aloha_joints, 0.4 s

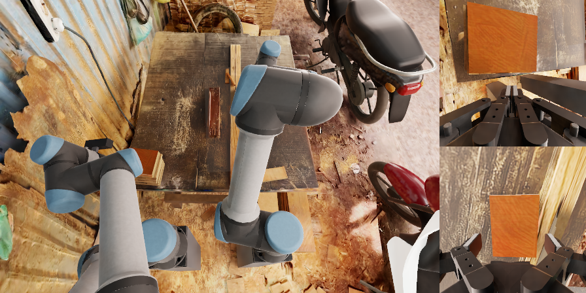R joints -195 -59 97 -126 -82 154, 644 -186 53, 1 15 -99, -19 97 15, 85. L joints -159 -117 141 -111 -113 29, 223 313 164, 10 -38 -92, -16 -92 37, 1. Camera -100 9 947, 47 -3 -88, -5 -100 1
[-2.781, -2.048, 2.465, -1.938, -1.977, 0.509, 0.02, -3.403, -1.025, 1.688, -2.199, -1.423, 2.682, 1.00]

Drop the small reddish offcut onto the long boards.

[-2.781, -2.048, 2.465, -1.938, -1.977, 0.509, 0.00, -3.395, -0.986, 1.708, -2.253, -1.420, 2.690, 1.00]
